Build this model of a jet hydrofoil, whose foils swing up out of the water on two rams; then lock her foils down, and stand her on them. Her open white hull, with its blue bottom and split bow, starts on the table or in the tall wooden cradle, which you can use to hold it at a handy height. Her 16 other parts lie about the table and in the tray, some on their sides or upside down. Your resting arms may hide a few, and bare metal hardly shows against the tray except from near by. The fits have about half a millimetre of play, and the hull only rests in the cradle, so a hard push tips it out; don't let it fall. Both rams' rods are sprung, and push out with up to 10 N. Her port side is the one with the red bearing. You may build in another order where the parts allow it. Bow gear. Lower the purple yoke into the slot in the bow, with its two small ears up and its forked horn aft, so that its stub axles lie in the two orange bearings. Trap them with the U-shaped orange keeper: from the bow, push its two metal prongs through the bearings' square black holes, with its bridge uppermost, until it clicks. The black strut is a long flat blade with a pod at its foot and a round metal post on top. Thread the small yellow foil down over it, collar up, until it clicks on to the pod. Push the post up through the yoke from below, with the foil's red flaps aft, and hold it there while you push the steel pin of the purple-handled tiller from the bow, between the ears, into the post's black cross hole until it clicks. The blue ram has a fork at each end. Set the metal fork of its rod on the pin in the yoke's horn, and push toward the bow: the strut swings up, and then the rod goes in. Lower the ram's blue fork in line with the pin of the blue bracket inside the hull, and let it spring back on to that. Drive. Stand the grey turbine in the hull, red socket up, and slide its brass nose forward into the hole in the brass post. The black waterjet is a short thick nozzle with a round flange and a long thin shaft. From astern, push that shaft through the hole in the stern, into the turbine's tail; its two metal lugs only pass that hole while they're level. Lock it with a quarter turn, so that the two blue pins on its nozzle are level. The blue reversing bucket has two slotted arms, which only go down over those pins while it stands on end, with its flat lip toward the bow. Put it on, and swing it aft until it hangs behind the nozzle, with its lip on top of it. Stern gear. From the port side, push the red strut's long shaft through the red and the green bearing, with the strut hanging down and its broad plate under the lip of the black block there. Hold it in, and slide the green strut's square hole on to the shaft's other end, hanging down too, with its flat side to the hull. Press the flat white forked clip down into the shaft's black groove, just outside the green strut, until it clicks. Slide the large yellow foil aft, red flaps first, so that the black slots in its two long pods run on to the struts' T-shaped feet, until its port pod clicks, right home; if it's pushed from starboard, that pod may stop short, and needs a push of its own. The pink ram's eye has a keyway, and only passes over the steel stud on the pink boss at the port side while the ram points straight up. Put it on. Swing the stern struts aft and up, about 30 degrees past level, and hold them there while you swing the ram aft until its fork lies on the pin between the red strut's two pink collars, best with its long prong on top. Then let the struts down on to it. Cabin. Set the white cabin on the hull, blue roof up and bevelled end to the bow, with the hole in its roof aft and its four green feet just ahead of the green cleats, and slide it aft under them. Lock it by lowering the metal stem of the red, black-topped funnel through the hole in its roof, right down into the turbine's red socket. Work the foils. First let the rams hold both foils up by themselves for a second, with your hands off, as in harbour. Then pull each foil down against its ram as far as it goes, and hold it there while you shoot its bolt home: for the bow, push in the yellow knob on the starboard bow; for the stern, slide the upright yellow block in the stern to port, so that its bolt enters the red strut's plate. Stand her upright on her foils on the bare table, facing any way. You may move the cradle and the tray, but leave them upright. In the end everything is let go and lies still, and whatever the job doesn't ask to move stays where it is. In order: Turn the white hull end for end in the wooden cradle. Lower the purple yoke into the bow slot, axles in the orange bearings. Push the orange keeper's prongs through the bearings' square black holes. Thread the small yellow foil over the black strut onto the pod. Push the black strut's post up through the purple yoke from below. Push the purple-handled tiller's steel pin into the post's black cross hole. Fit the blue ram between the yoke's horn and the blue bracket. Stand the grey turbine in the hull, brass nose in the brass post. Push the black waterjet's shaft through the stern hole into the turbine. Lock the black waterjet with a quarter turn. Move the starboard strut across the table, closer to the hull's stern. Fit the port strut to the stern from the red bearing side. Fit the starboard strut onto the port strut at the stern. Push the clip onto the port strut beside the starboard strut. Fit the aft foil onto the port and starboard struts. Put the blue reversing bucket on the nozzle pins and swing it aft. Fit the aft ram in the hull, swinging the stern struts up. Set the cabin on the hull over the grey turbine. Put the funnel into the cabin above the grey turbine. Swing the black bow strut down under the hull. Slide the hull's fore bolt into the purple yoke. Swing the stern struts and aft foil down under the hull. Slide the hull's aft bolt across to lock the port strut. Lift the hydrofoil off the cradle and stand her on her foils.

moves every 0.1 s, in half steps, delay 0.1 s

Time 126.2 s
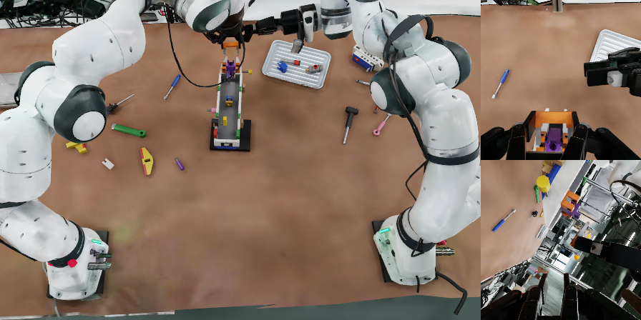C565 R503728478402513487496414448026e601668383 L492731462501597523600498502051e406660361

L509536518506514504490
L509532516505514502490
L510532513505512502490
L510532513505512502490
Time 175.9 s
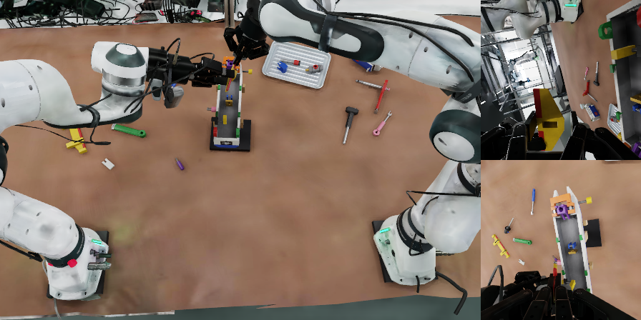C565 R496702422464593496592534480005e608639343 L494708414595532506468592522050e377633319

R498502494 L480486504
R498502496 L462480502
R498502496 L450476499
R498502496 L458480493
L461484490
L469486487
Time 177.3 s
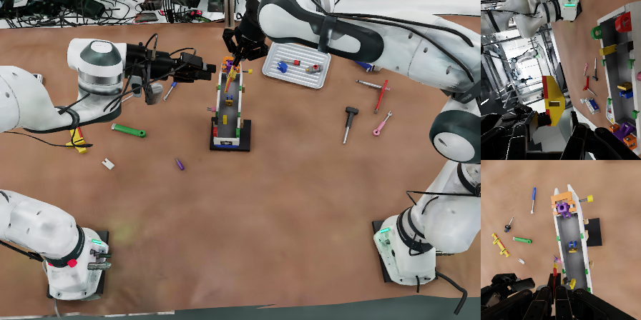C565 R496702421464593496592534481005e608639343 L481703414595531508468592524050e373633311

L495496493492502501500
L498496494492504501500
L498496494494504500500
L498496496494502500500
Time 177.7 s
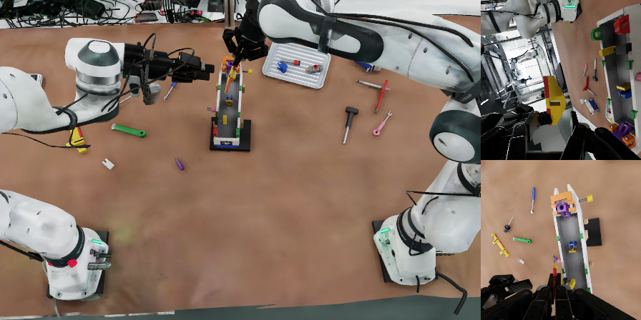C565 R496702421464593496592534481005e608639343 L480702414595531507468592524050e372633310

L499496498494502500500
L499496498494502500500
L499496498494502500500
L499496498494502500500
L499496498494502500500
L499496498
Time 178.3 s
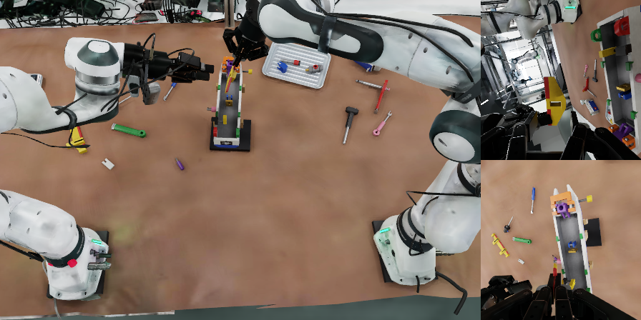C565 R496702421465593496592534481005e608639343 L480702414595531507468592523050e372633310

L500496500
L503496501
L503496501
L503496501
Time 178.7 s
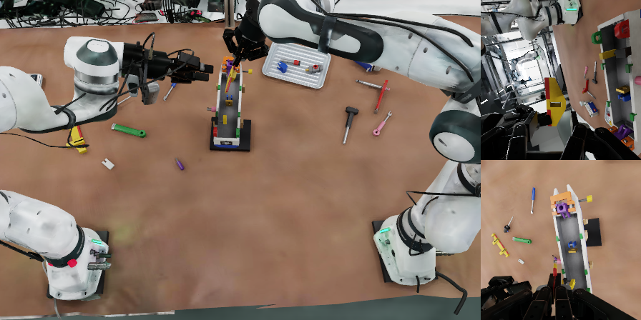C565 R496702421464593496592534481005e608639343 L480702413595531506468592522050e372633310

L503496501
L503496503
L503496503
L503498503
L503498503
L503498503
L503498503
L503498503
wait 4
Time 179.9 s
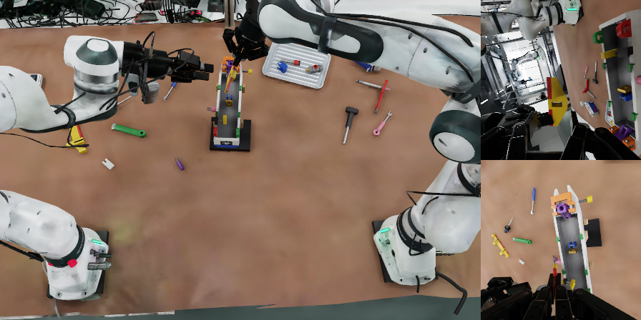C565 R496702422464593496592534481005e608639343 L480702413595531506469592522050e372633310

hold
L493502525489494489482
L485502547478490479482
L479502569470484469483
L476504585468482463500
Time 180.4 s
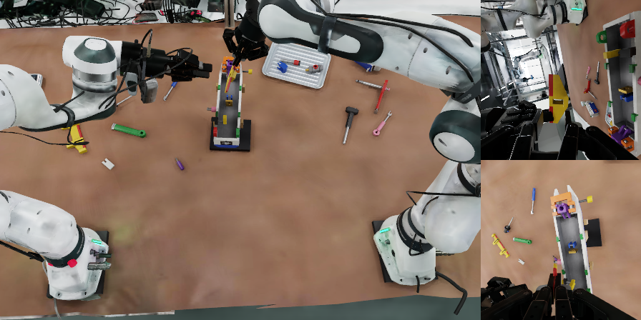C565 R496702422464593496592534481005e608639343 L478701415596527506472595516033e372633312

L479506593465480462500
L482504594464480460500
L482502594464480460500
L482502594464480460500
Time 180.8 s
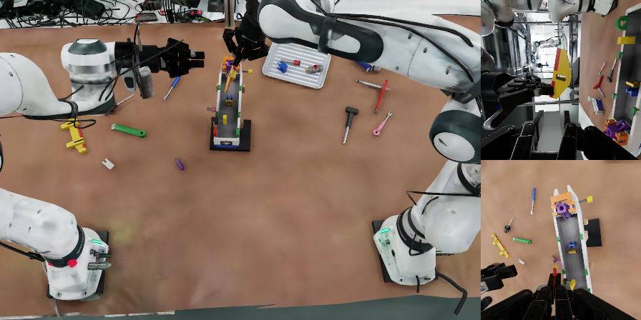C565 R496702422464593496592534481005e608639343 L474701426599511511489599497031e374633321

L490500593468480463500
L501500586471482466500
L509500574476484473500
L521500556484488481500
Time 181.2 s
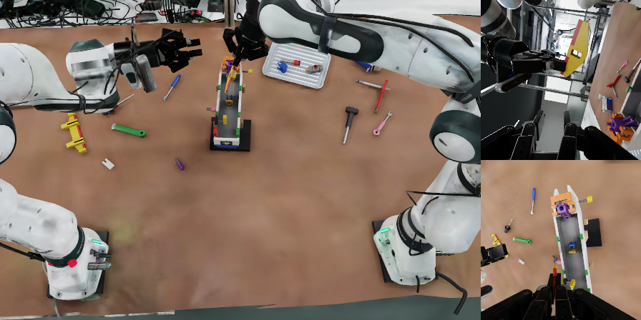C565 R496702422464593496592534481005e608639343 L472701437598497518506598481031e375635331

L527498541491492489500
L531498528495494493500
L532498521498494494500
L532500519498494496500
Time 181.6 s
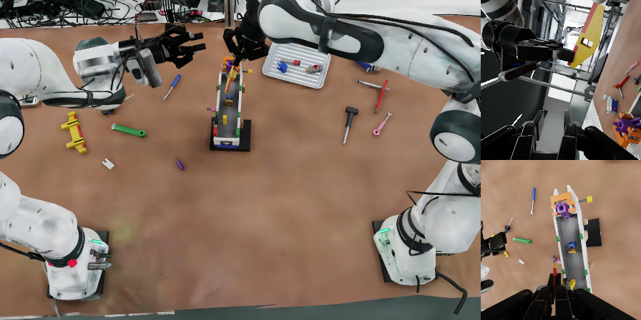C565 R496702421464593496592534481005e608639343 L474701442598493520512596476031e377636335

L529504518497492497500
L528506521497492499500
L526508522497492499500
L522510521497492499500
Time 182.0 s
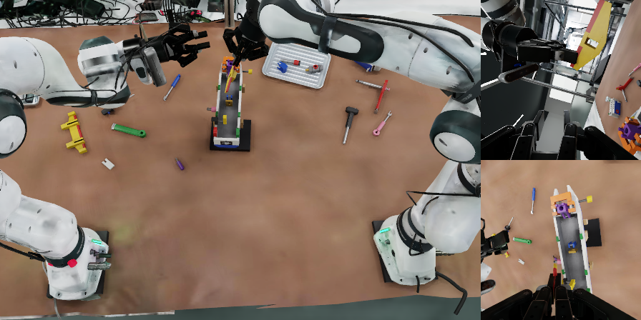C565 R496702421464593496592534481005e608639343 L477700442598491519513596476031e377637336

L516510519497492499500
L514512518498492501500
L511510517498492501500
L511510517498492501500
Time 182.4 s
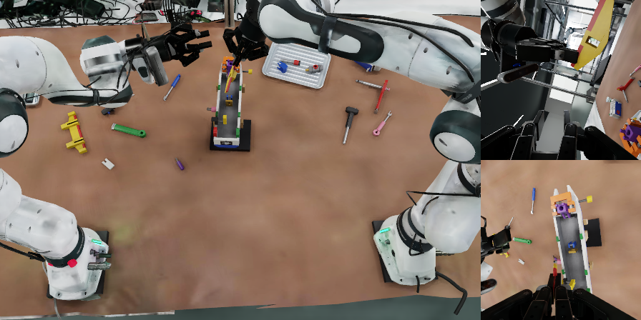C565 R496702421464593496592534481005e608639343 L478700443598491519513596476031e378637337

L510510515498492501500
L510510515498492501500
L510512515498492501500
L510512515498492501500
L510512515498492501500
L510512515498492501500
L510510515498492501500
L510510513498494501500
L507506508
L503504507
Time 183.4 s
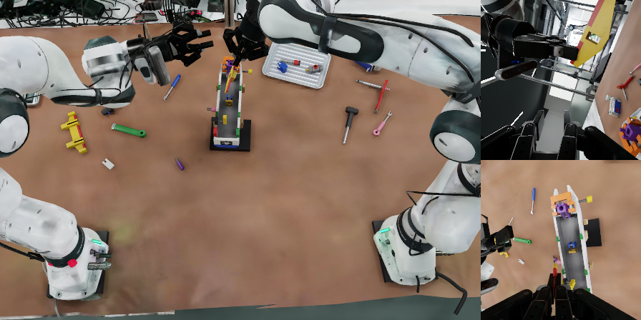C565 R496702421464593496592534481005e608639343 L479701444597492521513596475031e378637337

L501502508
L500502506
L500502506
L500502506
L500502506
L500502506
L502502504
L503502503
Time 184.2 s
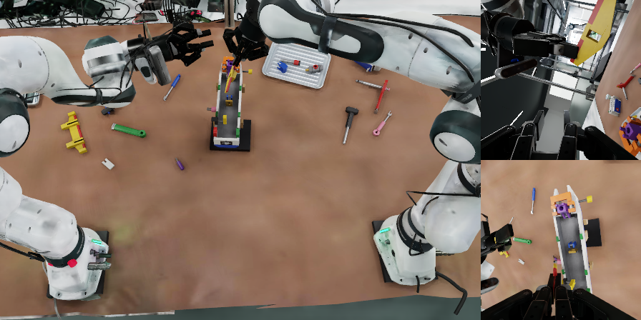C565 R496702421464593496592534481005e608639343 L479701445597492522514596475031e378637338

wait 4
R499502507489508509495
R499504513477516518495
R498506520467524524495
R501508528462528528495
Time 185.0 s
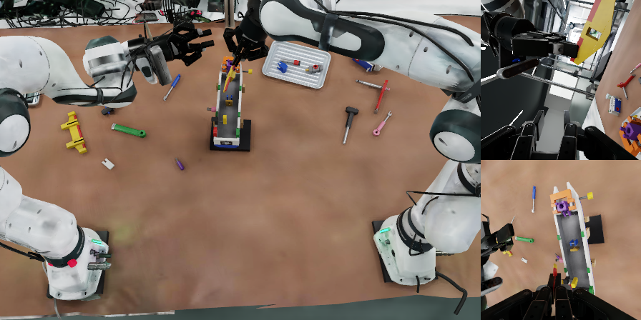C565 R496702422461592493590537475005e609639343 L479701445597492523514596475031e378637338

R499508530460528529495
R495508530459528532495
R491508530459526532495
R488510533461526531495
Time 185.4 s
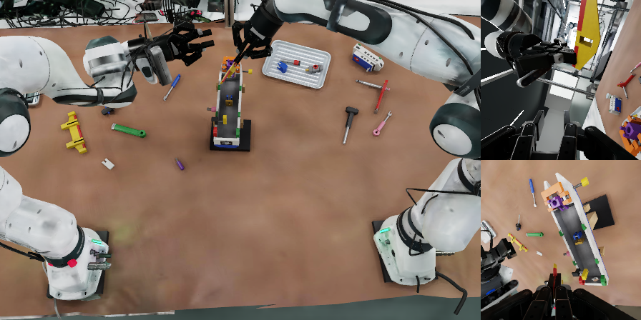C565 R497703425447583483579541454005e610639345 L479701445597492523514596475031e378637338

R486512536461524531495
R486512536463524532495
R486510536463524532495
R488508535463524532495
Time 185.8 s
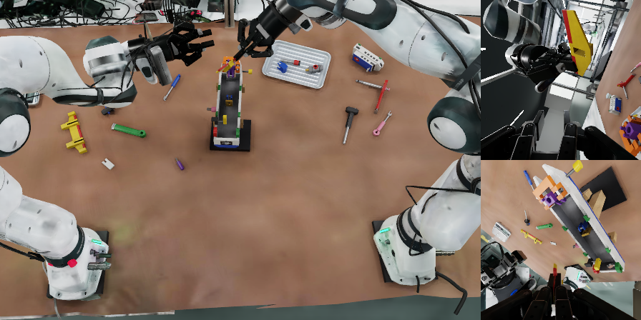C565 R496704428431568476563540433005e611639348 L479701445597492523514596475031e378637338

R489506537464524534495
R491506536464524534495
R492506538464522534495
R494504537464522534495
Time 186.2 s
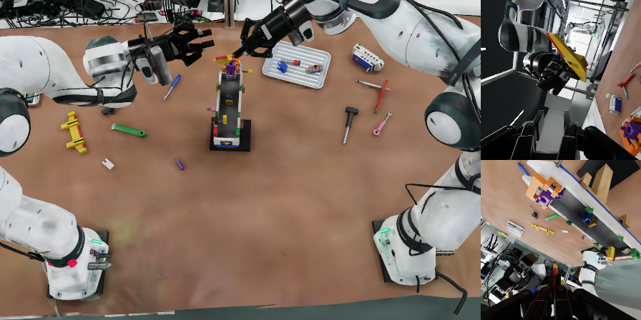C565 R496706431420555475548534419005e611640349 L479701445597492523514596475031e378637338

R494502537465522536495
R494500537465524536495
R494500537465524536495
R494498537465524536495
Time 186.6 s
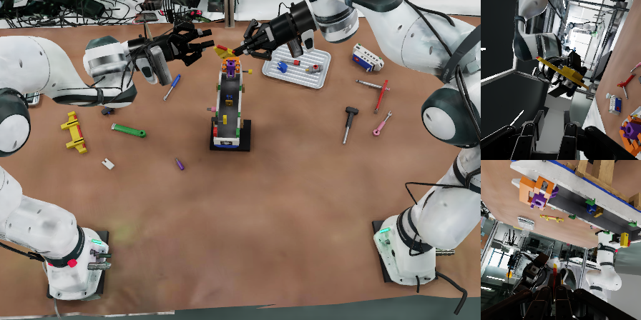C565 R495707435410538478532522408005e610641351 L479701445597492523514596475031e378637338

R494498539466524538495
R494496539466526538495
R495496541466526538495
R496496543466526538495
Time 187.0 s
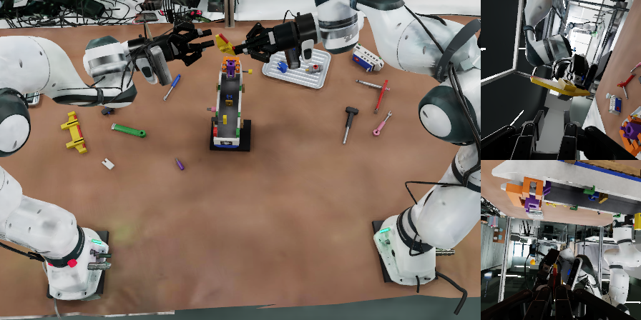C565 R495708438403520486516507401005e610642353 L479701445597492523514596475031e378637338

R498496542469526534495
R498496542471524534495
R499492539477520529495
R499490539477520529495
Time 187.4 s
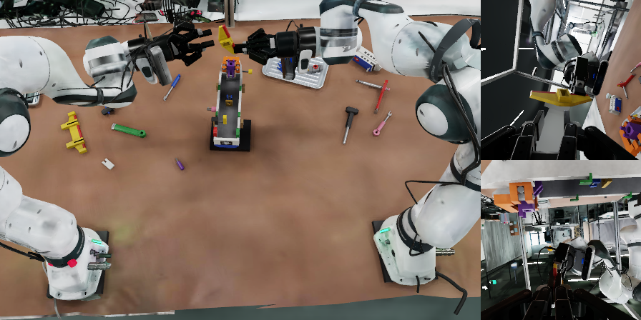C565 R495709441400506496503491401005e609642354 L479701445597492523514596475031e378637338

R500490543475522530495
R501490540476520527495
R502492536485514521495
R502490532491508515495
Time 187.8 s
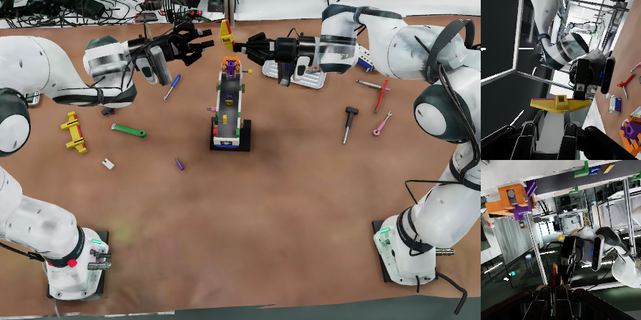C565 R494710443400496505496479402005e608643355 L479701445597492523514596475031e378637338

R504486531496506512495
R502482532498506512495
R501482530498504512495
R501484528500504511495
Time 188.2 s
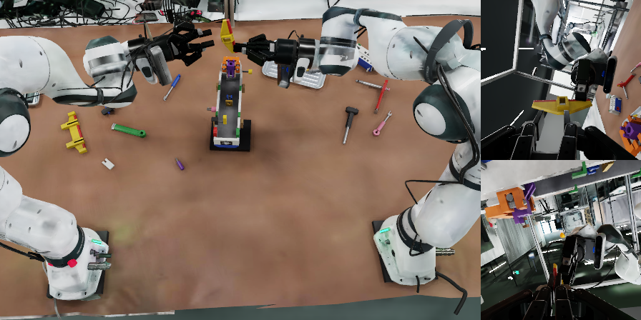C565 R494710444400495507495477403005e608643355 L479701445597492523514596475031e378637338

R501484528500504511495
R501484528500504511495
R501484528500504511495
R501484528500504511495
R500490526499504509495
R498496520
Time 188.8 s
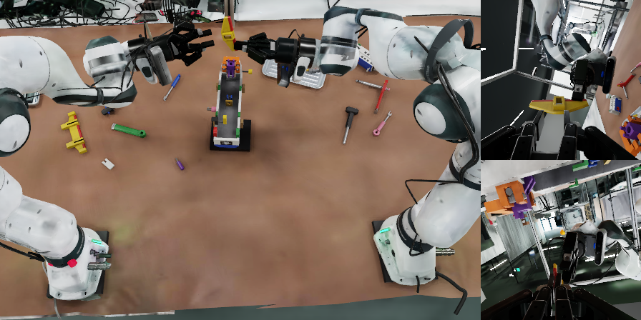C565 R495708445401492508494476403005e608643355 L479701445597492523514596475031e378637338

R495500515
R493500509
R492498507
R492498507
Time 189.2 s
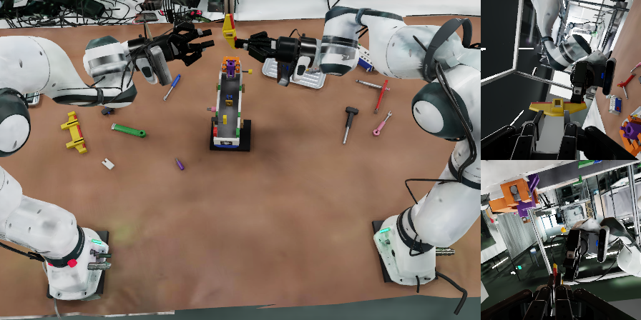C565 R495708446401491508494475403005e608644356 L479701445597492523514596475031e378637338

R494498507
R494500507
R495500504
R495500504
R495500504
R495500504
R498500505
R497500503
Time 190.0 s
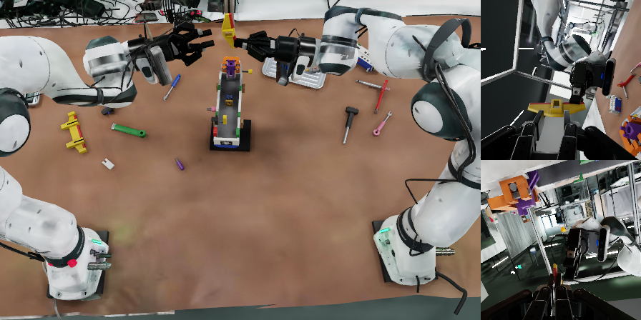C565 R495708447401491508494475403005e608644356 L479701445597492523514596475031e378637338

R497502503
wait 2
L517498504
L533498508497500499500
L533498508
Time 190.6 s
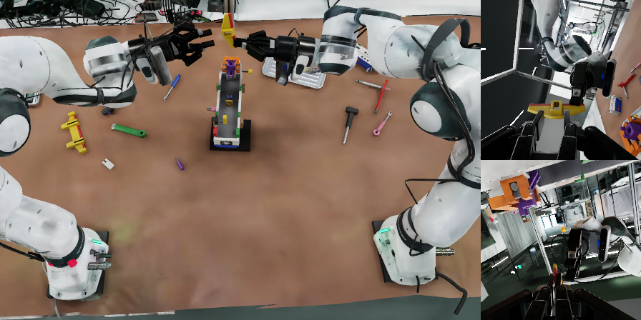C565 R494708447401490508494475403005e608644357 L480701445597492523514596475031e379637338

L539498512
L539498516
L536498520
L526498517
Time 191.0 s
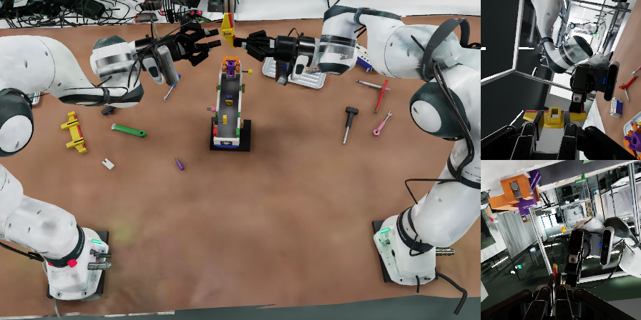C565 R494708447401490508494475403005e607644357 L485700445597491523514596475031e380638339

L524498516
L521498515
L523498514
L521498513
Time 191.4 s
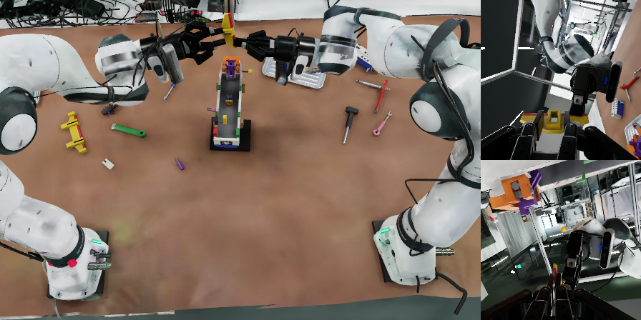C565 R494708447401490508494476403005e607644357 L488700446597491523514596474031e381639341

L521498513
L521498515
L519498514
L514498514
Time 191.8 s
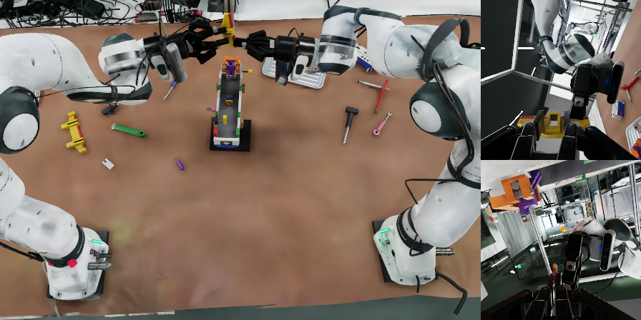C565 R494708447401490508494476403005e607644357 L490700446597491523514596474031e382639341

L509500511
L506500510
L506500509
L506498509
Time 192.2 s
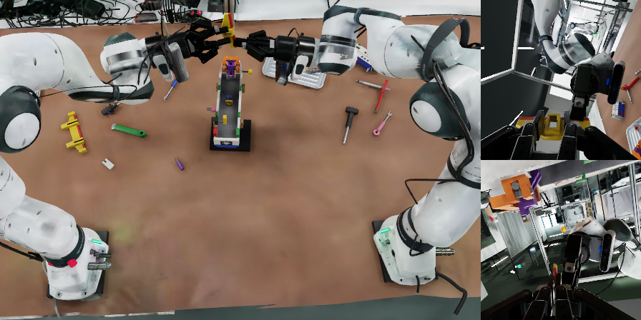C565 R494708447401490508494476403005e607644357 L491700447597491523514596474031e382639342

L506498509
L506498509
L503500507
L503500507
L502500506
L502500506
L502500506
L502500506
L502500506
L502498506
L502498506
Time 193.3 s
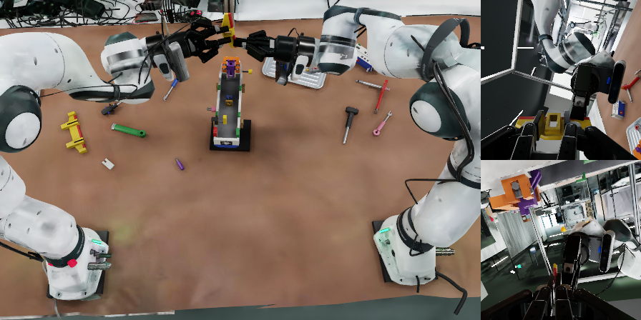C565 R494708447401490509494476403005e607644357 L492700447597492523514596474031e382640342

hold
hold
L501500502498500501468
L501500502498500501468
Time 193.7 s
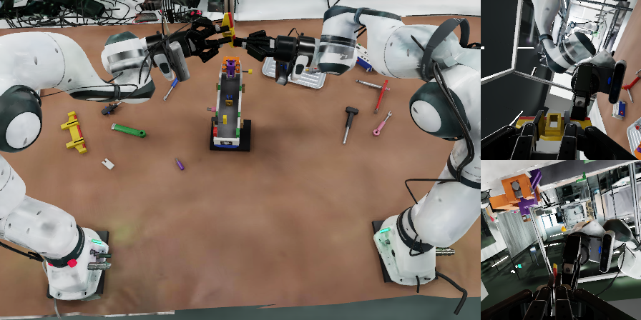C565 R494708447401490509494476403005e607644357 L492700447597492523514596475031e382640343

L501500502498500501469
L501500502498500501480
L501500502498500501480
L501500502498500501480
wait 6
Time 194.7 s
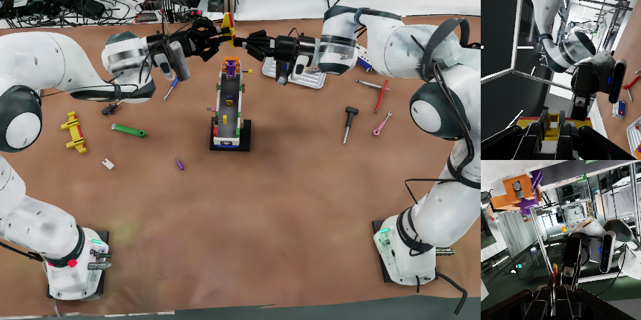C565 R495708448401490509494476403004e607644357 L492700448597492523514596474020e383640343

hold
hold
hold
hold
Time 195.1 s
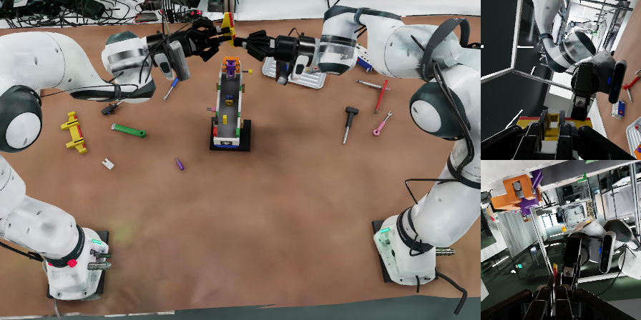C565 R495708448401490509494476403004e607644357 L492700448597492523514595474020e383640343

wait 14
R498500496502498499514
R498500496502498499512
R499500498502500499512
R503496503
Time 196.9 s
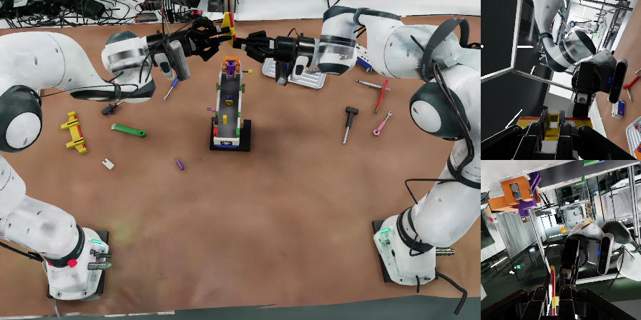C565 R494709446401491508495477403017e607644357 L492700448597492523514595474020e383640343

R505496507
R505496507
R505496507
R505496507
R505496507
R505496507
R505496507
R505496507
R505496507
R536498505
R565500501
R594502496500502504500
R589500490
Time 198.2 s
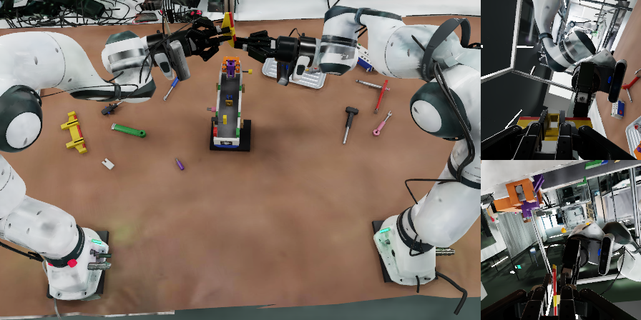C565 R498709448401491509493477403017e609644357 L492700448597492523514595474020e383640343

R597494478508494510500
R599488466517490515500
R592486465520488518500
R594484460526486522500
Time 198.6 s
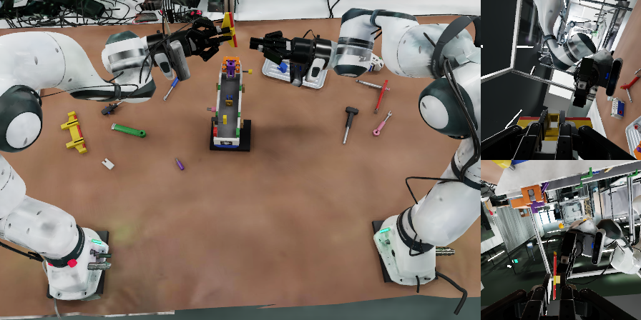C565 R508708446401485506496481402016e612642356 L492700448597492523514595474020e383640343

R590480457532484526500
R591476454537482528500
R590480457540482529500
R589484459541482531500
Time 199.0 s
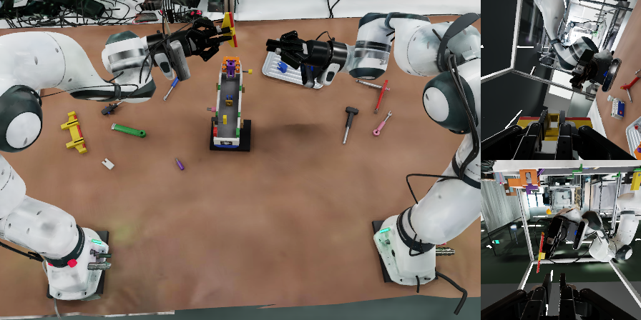C565 R520703439404472495505499400017e615643359 L492700448597492523514595474020e383640343

R586490463539482532500
R584492463539480532500
R584492468540480529500
R583490470540478529500
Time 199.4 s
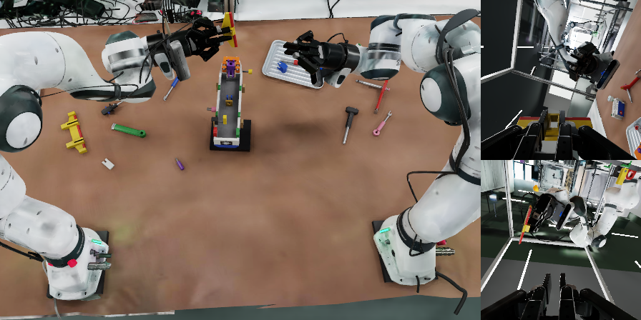C565 R533698432411459480511521403016e617645364 L492700448597492523514595474020e383640343

R584488472540478529500
R586488472541478531500
R587490471541478531500
R587492471541478531500
